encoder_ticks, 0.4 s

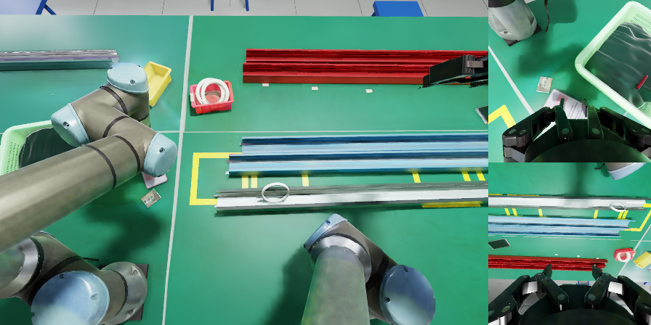R joints 46 -126 112 -96 -71 -42, 375 -389 404, 45 1 -89, -3 100 0, 88. L joints 59 -90 128 -110 -84 7, 359 306 69, -21 26 -94, 64 77 8, 41. Camera 72 0 755, 38 -2 -93, -2 -100 2
2569,610,3318,957,1235,1574,88,2718,1024,3499,801,1095,2133,41

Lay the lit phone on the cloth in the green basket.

2569,610,3318,957,1235,1574,88,2744,961,3578,659,1024,1717,77
